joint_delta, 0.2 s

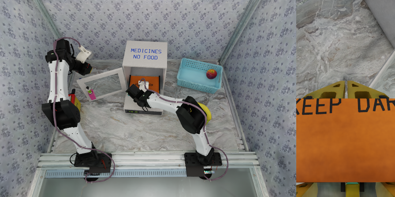R joints 52 119 88 -32 30 48, 370 30 96, 64 1 -77, -4 -100 -5, 54. L joints 10 108 117 -72 23 38, 444 329 271, 48 -29 -83, -52 -85 0, 0. Camera -161 -1 978, 50 0 -86, -1 -100 0

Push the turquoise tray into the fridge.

R475529474636569427501
